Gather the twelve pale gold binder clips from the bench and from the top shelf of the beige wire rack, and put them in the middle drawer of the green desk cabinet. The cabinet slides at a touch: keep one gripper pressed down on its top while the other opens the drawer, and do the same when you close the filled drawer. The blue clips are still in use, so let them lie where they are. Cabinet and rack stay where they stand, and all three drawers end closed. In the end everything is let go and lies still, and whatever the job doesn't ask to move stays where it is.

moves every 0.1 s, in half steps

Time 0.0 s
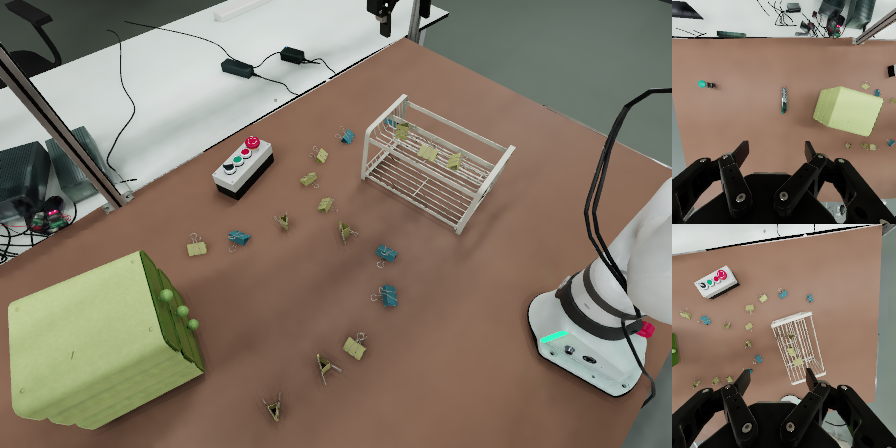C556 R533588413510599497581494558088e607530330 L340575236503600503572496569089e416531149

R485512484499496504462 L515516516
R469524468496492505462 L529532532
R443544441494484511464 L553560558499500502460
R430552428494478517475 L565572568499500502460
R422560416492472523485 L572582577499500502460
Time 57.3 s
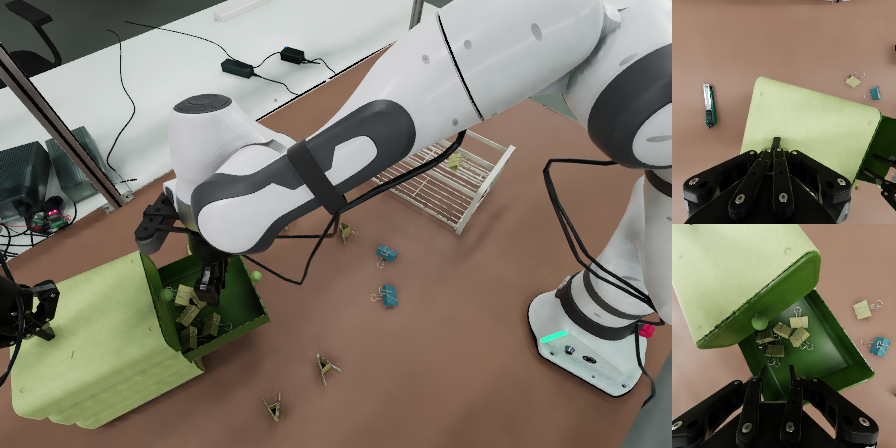C556 R449654317484595472502528596037e571547325 L391641292501600500572500569000e415545177

R604444570504508495500 L500518500
R614468571505508493500 L500518500
R614474571505508493500 L500518500
R617484570505510493500 L500518500
R621490572506510494500 L500518500
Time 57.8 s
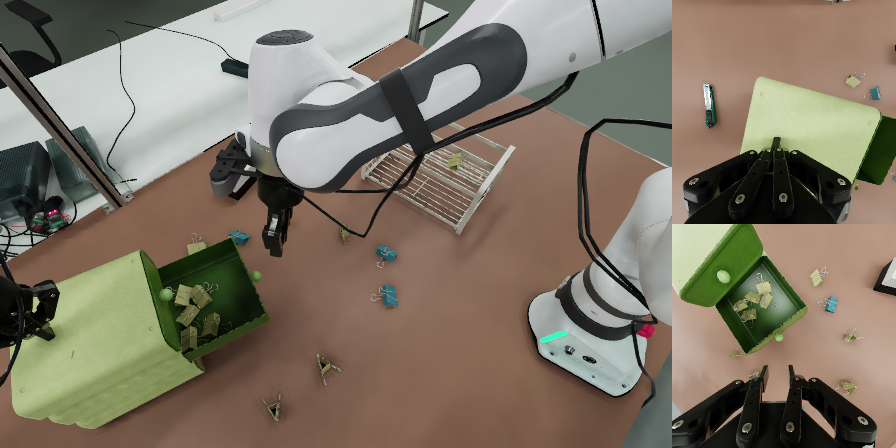C556 R478645336487597478512523596036e593533323 L391641292501600500572500569000e415545177

R621494572506510494500 L500516500
R619492571506510494500 L500516500
R619492571507512492500 L500516500
R621492572507512492500 L500518500
R620492573509512493500 L500518500
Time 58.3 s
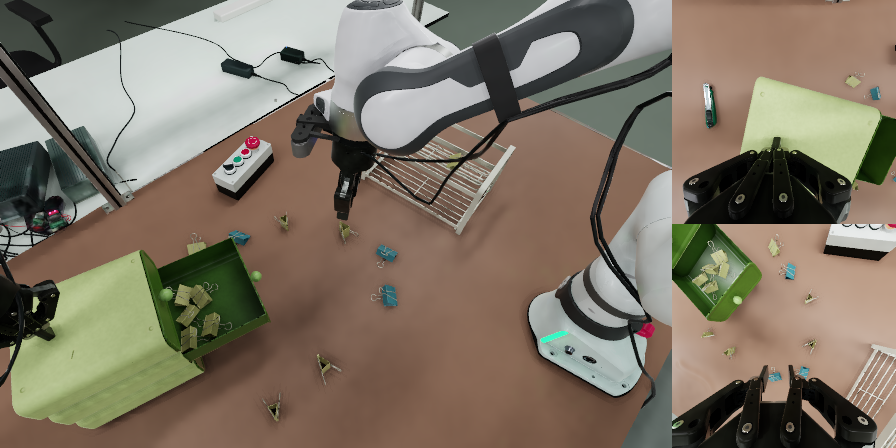C556 R509643355491599486525516596036e613528318 L391641292501600500572500569000e415545177

R618492573509510493500 L500518500
R618494573509510493500 L500518500
R618494573506510494500 L500518500
R620492573506510494500 L500518500
R621492572508510495500 L500518500
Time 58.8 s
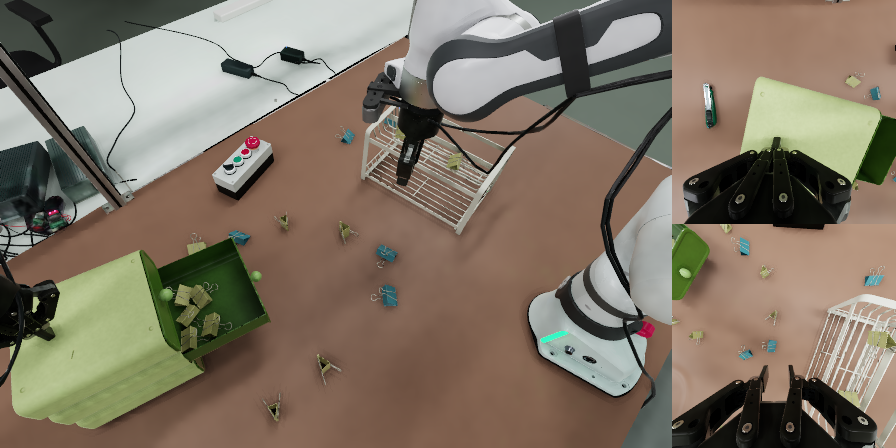C556 R539641375496600493536508593036e628527312 L391641292501600500572500569000e415545177

R617494570508510495500 L500518500
R617498570506508494500 L500518500
R608500567506506496500 L500518500
R599502562505506498500 L500520500
R580508548505504498500 L500520500
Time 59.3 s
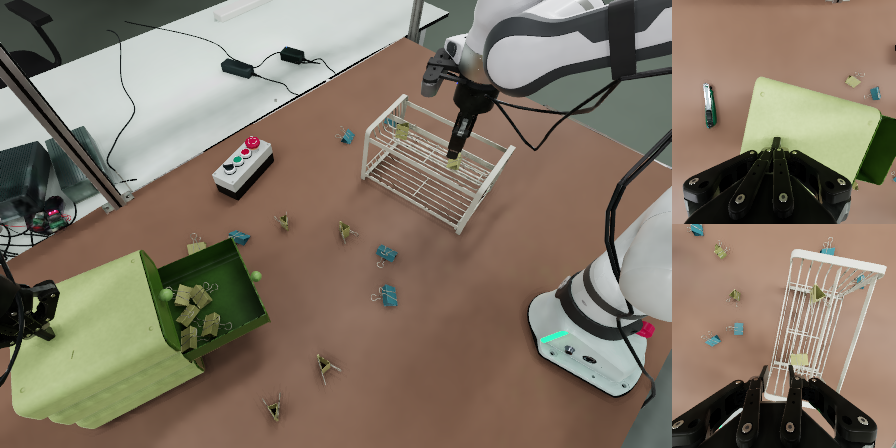C556 R567640392499600499543502590036e637528307 L391641292501600500572500569000e415545177

R568514542503504497500 L500520500
R539520527 L500518500
R525526518 L500518500
R510520508 L500518500
R505508504 L500518500
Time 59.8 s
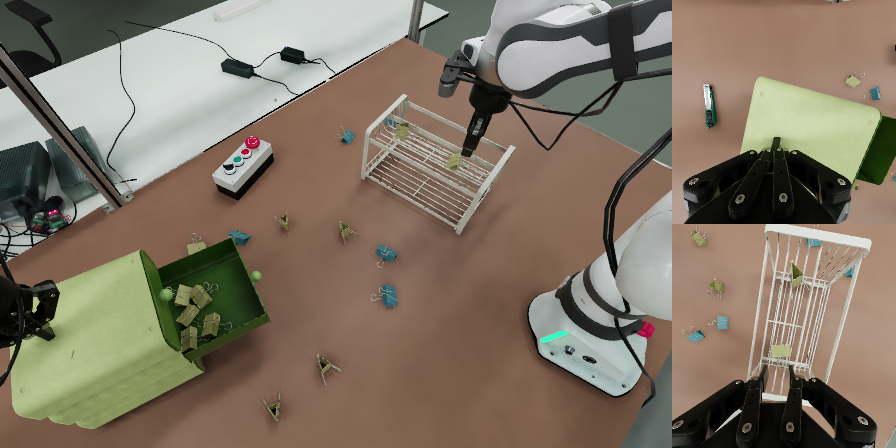C556 R575645397500600499544501590036e636528308 L391641292501600500572500569000e415545177

L500518500
L500518500
L500518500
L500518500
L500518500
L500516500
L500516500
L500516500
R501514503500496500500 L500518500
R502526507500490500500 L500518500
R499534508502494501500 L500518500
